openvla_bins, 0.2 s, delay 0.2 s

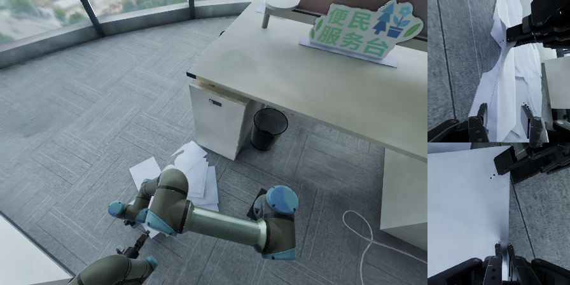R -487 491 1193, 1 52 85, -74 58 -35, 9. L -417 575 1159, 37 -44 82, 36 -75 -56, 45. Camera 1365, 0 -52 -85

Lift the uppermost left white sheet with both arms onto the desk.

128 128 128 128 128 128 2 128 127 129 128 128 129 15
